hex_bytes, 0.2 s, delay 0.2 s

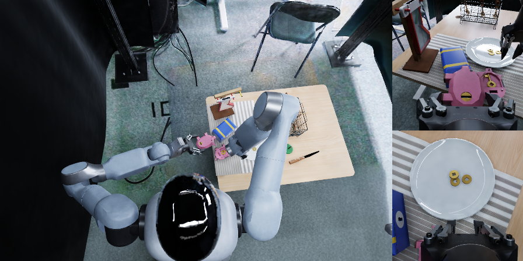R 268 1325 300, 22 97 8, 48 -3 -88, 33. L 47 1273 350, 68 64 35, 47 -1 -89, 80. Camera 1393, 1 95 31, 100 -1 0

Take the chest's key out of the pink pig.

76576E7D183177D7D5AA88008008008008008009E5
